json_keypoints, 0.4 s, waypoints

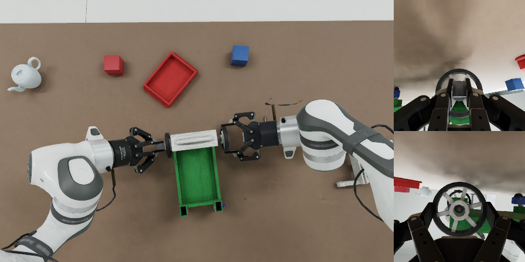R 524 -82 50, -6 93 -37, -99 -11 -11, 80. L 503 117 56, 17 -73 -67, 99 11 12, 21. Camera 454 0 873, 12 0 -99, -1 -100 0
{"right": {"points": [531.1, -193.1, 94.5, 573.3, -76.6, 55.5, 474.8, -87.3, 44.3]}, "left": {"points": [482.8, 204.6, 136.3, 522.9, 119.8, 58.8, 482.5, 115.2, 53.7]}}

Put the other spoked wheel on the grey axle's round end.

{"right": {"points": [530.2, -178.7, 94.3, 552.9, -64.6, 52.6, 494.2, -70.9, 45.6]}, "left": {"points": [482.7, 204.6, 136.3, 512.7, 118.5, 57.5, 492.6, 116.2, 55.0]}}
